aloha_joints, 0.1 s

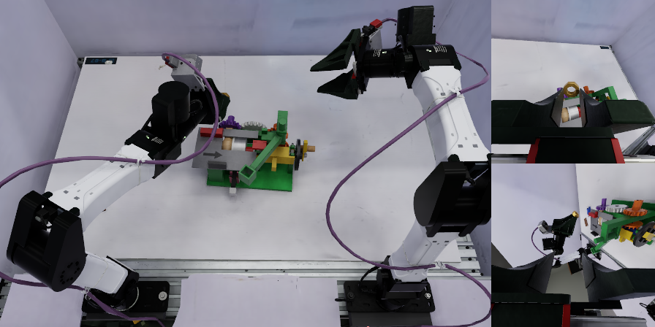R joints 1 100 102 -49 -60 49, 392 -139 342, 31 87 -37, -17 -33 -93, 56. L joints -29 83 58 10 -4 -22, 412 82 249, 88 -40 -27, -30 -89 35, 30. Camera -155 3 955, 48 2 -88, 0 -100 -2
[-0.512, 1.442, 1.014, 0.171, -0.078, -0.387, 0.36, 0.014, 1.753, 1.778, -0.847, -1.053, 0.848, 0.67]

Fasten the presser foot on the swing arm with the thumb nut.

[-0.565, 1.443, 1.079, 0.246, -0.123, -0.427, 0.00, 0.028, 1.789, 1.834, -0.884, -1.036, 0.974, 0.68]
